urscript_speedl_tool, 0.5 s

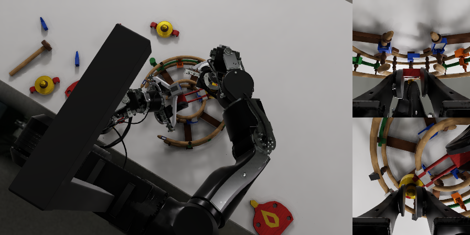R 103 1107 319, 2 100 2, -95 2 33, 16. L 16 1122 291, 72 64 26, -35 1 94, 28. Camera 1193, 0 98 21, 100 0 0

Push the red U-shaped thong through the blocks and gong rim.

speedl(in_tool([-0.002, -0.001, 0.003, 0.00, 0.00, 0.00]), a=5) # right
rq_move(217) # right
speedl(in_tool([0.000, 0.000, 0.002, 0.00, 0.00, 0.00]), a=5) # left
rq_move(181) # left
